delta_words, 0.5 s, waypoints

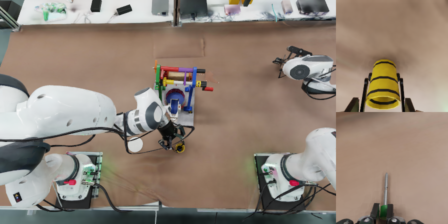R 709 911 644, 35 67 65, 88 -1 -47, 11. L 31 854 115, 42 76 -50, 76 1 65, 57. Camera 930, -3 94 33, 100 3 0

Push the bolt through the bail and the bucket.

R right 7 up 44 near 10 tipaway 0 close 11 L right 1 down 5 tipaway 0 close 41
